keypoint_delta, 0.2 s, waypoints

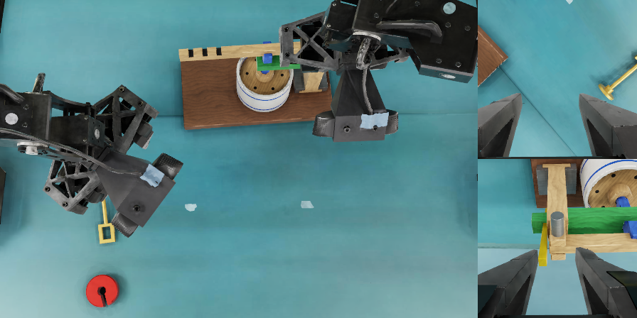R 124 638 324, -2 96 28, -100 -1 -4, 25. L -141 660 184, 21 97 8, -60 20 -78, 43. Camera 837, 0 96 27, 100 0 0

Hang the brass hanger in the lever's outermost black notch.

R500499496504500499495500497 L491538433439499544476504518
